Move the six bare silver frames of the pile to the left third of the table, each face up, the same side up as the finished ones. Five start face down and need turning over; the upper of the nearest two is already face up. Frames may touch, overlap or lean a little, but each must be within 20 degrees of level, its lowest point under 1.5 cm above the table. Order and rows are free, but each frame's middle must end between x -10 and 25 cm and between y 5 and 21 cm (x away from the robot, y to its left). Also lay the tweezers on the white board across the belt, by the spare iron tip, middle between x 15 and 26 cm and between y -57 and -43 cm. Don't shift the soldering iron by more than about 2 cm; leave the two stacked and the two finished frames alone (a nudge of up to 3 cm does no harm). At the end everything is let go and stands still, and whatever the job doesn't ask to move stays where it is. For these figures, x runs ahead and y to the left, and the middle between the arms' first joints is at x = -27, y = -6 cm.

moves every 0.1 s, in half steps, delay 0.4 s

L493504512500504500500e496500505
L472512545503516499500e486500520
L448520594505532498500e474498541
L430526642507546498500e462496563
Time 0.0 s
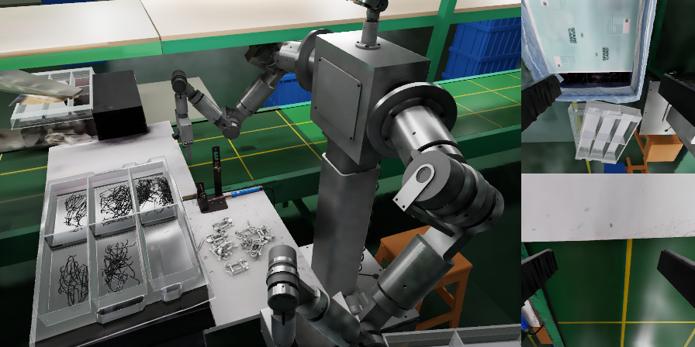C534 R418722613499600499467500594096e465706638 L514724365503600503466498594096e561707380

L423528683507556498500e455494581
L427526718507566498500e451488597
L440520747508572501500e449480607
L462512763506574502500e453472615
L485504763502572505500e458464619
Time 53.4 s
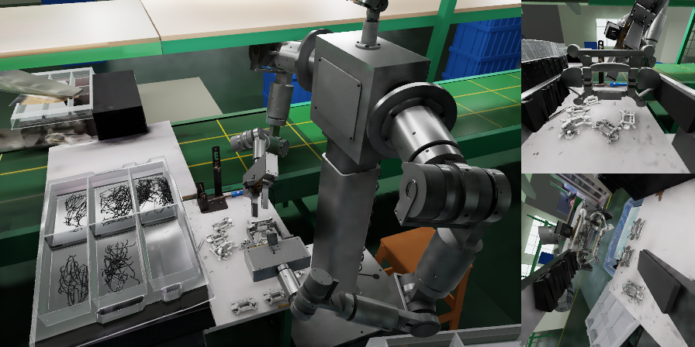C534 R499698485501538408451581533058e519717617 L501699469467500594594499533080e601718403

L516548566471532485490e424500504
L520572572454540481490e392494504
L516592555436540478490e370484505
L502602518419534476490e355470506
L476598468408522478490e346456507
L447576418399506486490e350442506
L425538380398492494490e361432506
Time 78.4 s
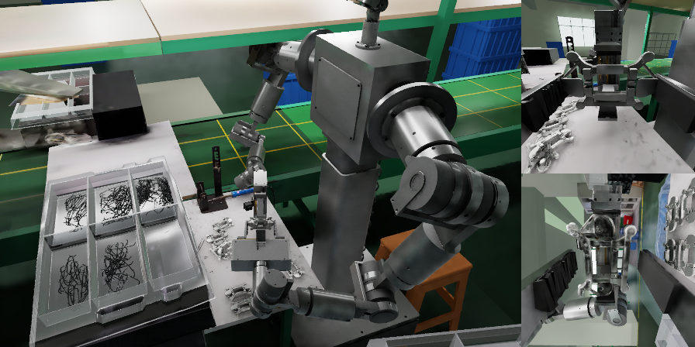C534 R500703476501500400500600500058e495718633 L500703478498500600600500502079e579716411

R498480527 L500480472
R498484523512502509500 L498484478
R500492513521506518500 L499492487
R498492510521508518493 L500494489
R498492510523506519493 L500492489
R497490509523504519494 L499492491
R499490508523504519500 L499494491
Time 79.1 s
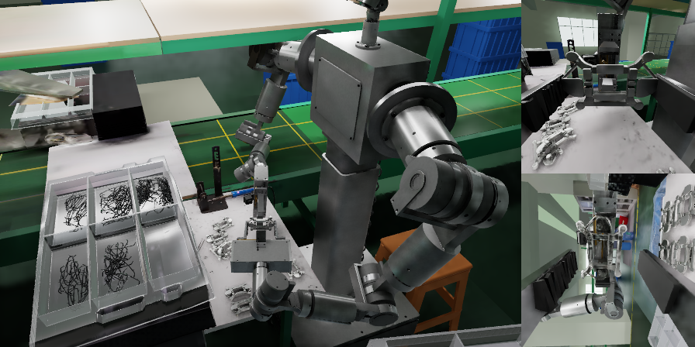C534 R500701480499509400492599509058e505719633 L500700474499500600600500501080e579716409

R499490508522502521495 L500494489
R499490508525502520500 L500492489
R499490508525500520495e522488446 L499492491
R499486508523500519500 L499494491
R499490504513500511500 L500496494
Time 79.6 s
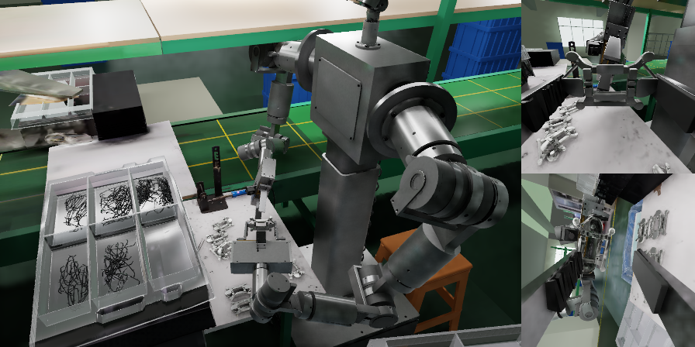C534 R500700483492530405473591532045e521718624 L500698471499500600600500501080e578716408

R501492498
hold
hold
hold
L502506505497502497490e496498500
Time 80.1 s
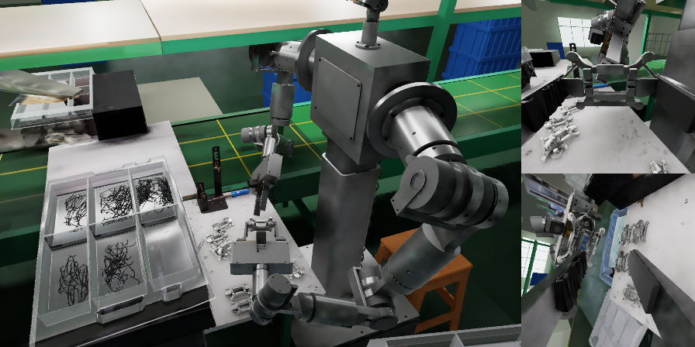C534 R499698485486543411462581545040e525716614 L500697470498500600600500502079e577716406

L508524520486508493490e487496500
L515548535468512488490e477494500
L520568544455516483490e470492500
L523582541445516482490e461488501
L521590529434510482490e459486502
L513592511426504485490e456484503
L501584492424498491490e452480503
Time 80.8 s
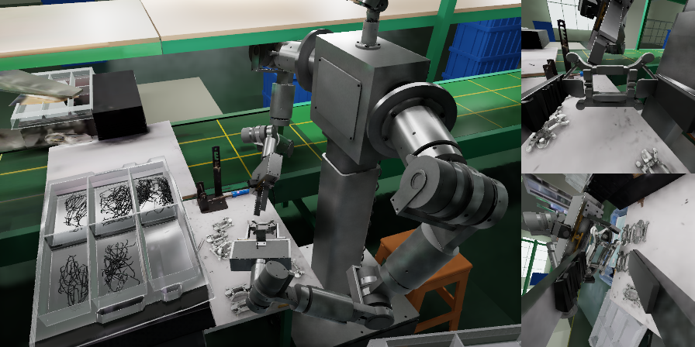C534 R499698485487543411462581545040e525716614 L503707476508522597599489494079e573715406

L487570478426490498490e453480506
L476552468430482506490e457480507
L469532463438478511490e459480506
L465516463448478515490e464482506
L466504466458482516490e470484506
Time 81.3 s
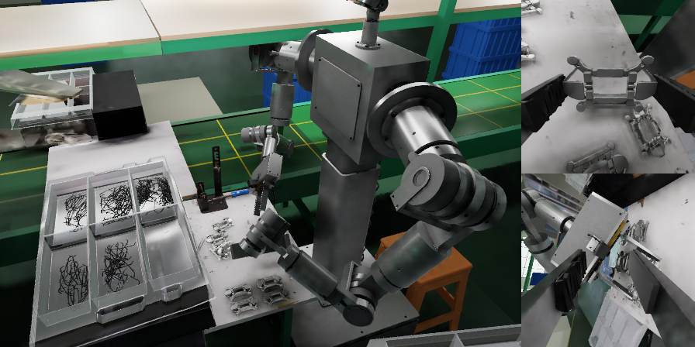C534 R499698485487543411462581545040e525716614 L505731476514577562597476508079e562710407

L473496475471486515490e479488505
L483494487486490510490e489494502
L494498498494496504490e496498500
hold
hold
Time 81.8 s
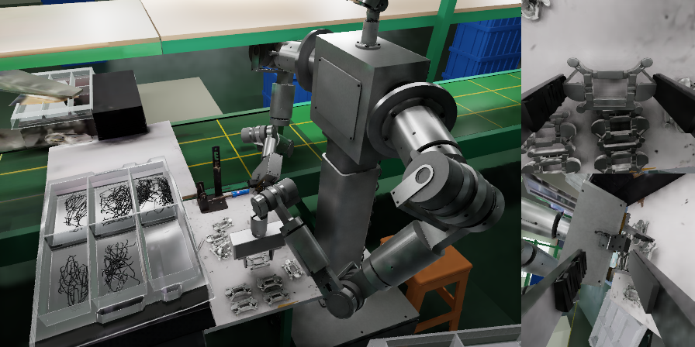C534 R499698485487543411462581545040e525716614 L497735467495597522594497534079e553706409

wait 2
L501512498
L501524496
L501528496
L501528496
L501528496
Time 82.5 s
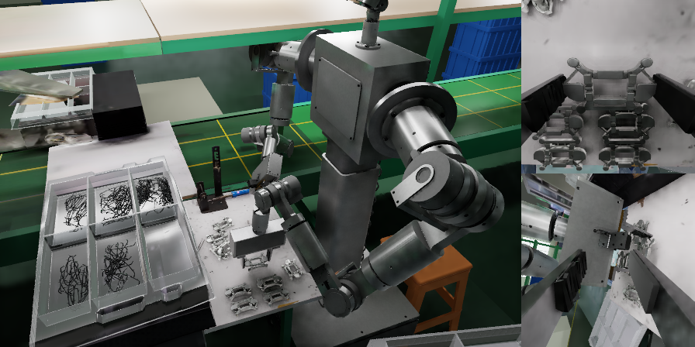C534 R499698485487543411462581545040e525716614 L496736467492598520593500536079e553706408

L503524499
L503512499
L501504498
L500502500500502500515
L500500500500502500515
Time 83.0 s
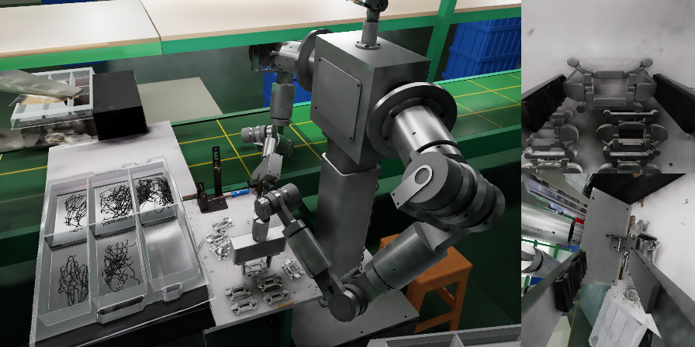C534 R499698485487543411462581545040e525716614 L496743466492598520593500536079e555707407

L500500500500502500507
hold
hold
hold
L500476500
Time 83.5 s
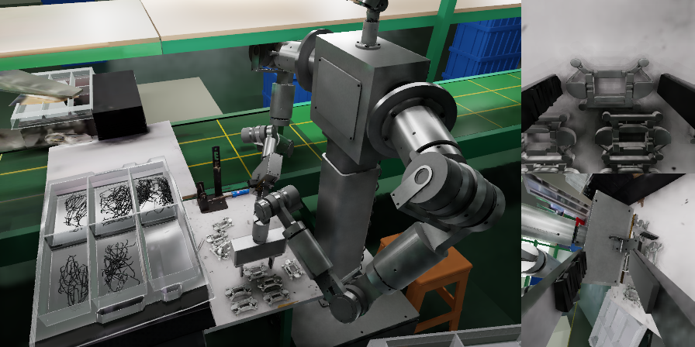C534 R499698485487543411462581545040e525716614 L496743466493598520594500535094e555707406

L500452500
L501438492
L506432483
L509424471
L512418462
L506452479
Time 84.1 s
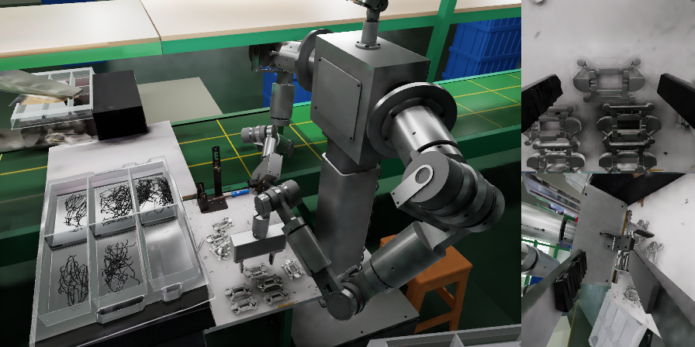C534 R499698485487543411462581545040e525716614 L497735465493598520594500534094e552706407

L499488497e500500511
Le505504510
hold
hold
hold
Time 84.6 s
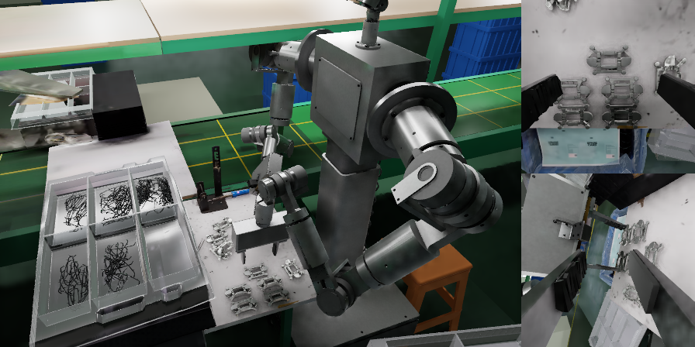C534 R499698485487543411462581545040e525716614 L498721459492598520594500534094e548703408

R490510498503500503500e497500497
R463534495514500514500e487498482
R429560495528498523500e473494464
R403576498538496531500e461488449
R385586504547494535500e454484440
R379586515554490533500e450478432
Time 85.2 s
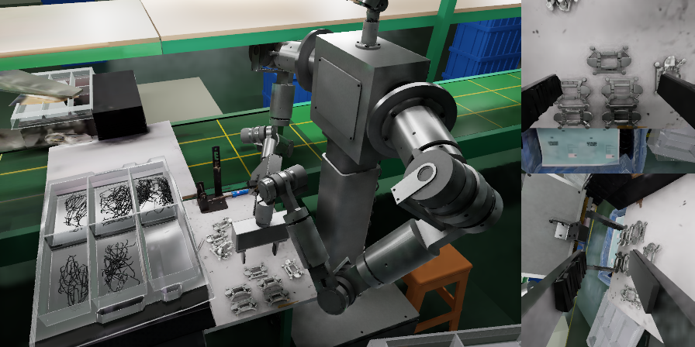C534 R496702485484547413458576549040e522715611 L499721459493598520594500534094e548703409

R381576526555486529500e449472432
R393562535556484523500e450470434
R411548537552484515500e454468440
R432532534543486510500e461472451
R453520529532488506500e470478465
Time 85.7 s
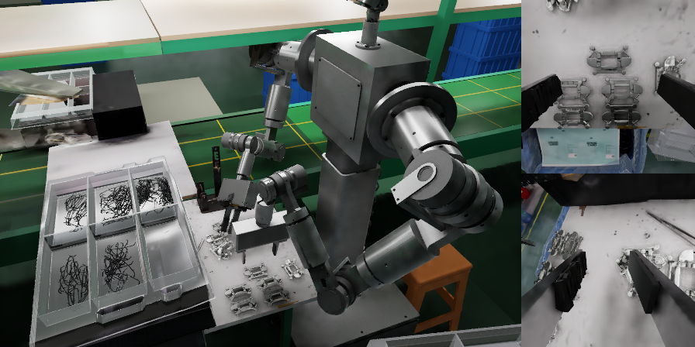C534 R466725488472575440435531570040e512711598 L499721459493598520594500534094e548703409

R475510516518492503500e484486481
R490502505506498500500e496496494
hold
hold
hold
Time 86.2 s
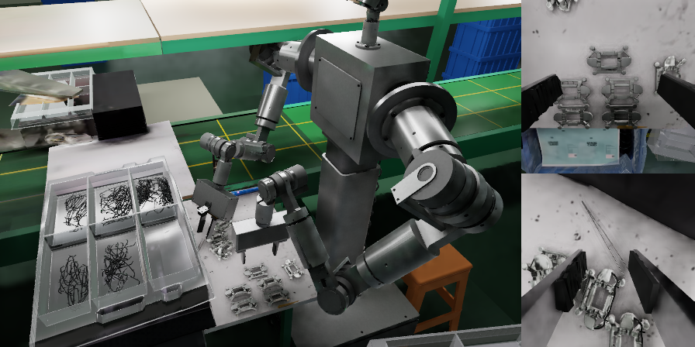C534 R450734497471590467425500567040e503704586 L499721459493598520594500534094e548703409

hold
R495520496e506504507
R488560491e513508511
R489568494e514510514
R498534499e507506509
R500508500
R500500500
